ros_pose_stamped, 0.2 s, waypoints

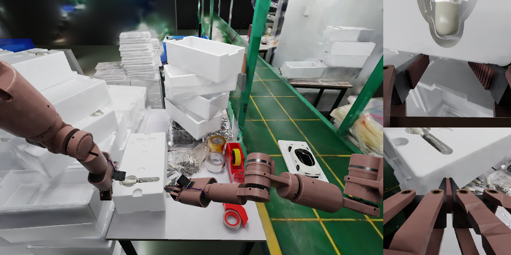R 430 79 196, 44 68 -58, 84 -54 1, 0. L 447 274 202, 36 16 -92, -93 -2 -37, 61. Base. Camera 58 -2 752, 79 0 -61, 0 -100 0
right_pose: {position: {x: 0.4302, y: 0.0785, z: 0.1956}, orientation: {x: -0.779, y: -0.430, z: -0.403, w: 0.215}}
right_gripper: {position: 0.0000}
left_pose: {position: {x: 0.4467, y: 0.2738, z: 0.2016}, orientation: {x: -0.709, y: 0.675, z: -0.076, w: 0.188}}
left_gripper: {position: 0.0614}
base: {forward: 0.0000, left: 0.0000, turn_left: 0.000}

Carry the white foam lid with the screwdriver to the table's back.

right_pose: {position: {x: 0.4301, y: 0.0787, z: 0.1956}, orientation: {x: -0.779, y: -0.430, z: -0.403, w: 0.215}}
left_pose: {position: {x: 0.4468, y: 0.2737, z: 0.2016}, orientation: {x: -0.709, y: 0.675, z: -0.076, w: 0.188}}
left_gripper: {position: 0.0603}
base: {forward: 0.0097, left: 0.0018, turn_left: 0.000}
